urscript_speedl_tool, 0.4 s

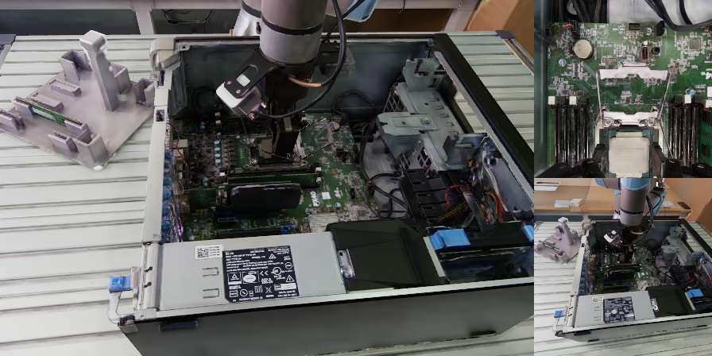R 44 458 443, -1 100 -2, 12 -1 -99, 50. Camera 499, 5 78 63, 100 -7 0

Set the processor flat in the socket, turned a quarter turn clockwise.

speedl(in_tool([-0.002, 0.000, -0.005, 0.00, 0.02, 0.00]), a=5)
rq_move(89)
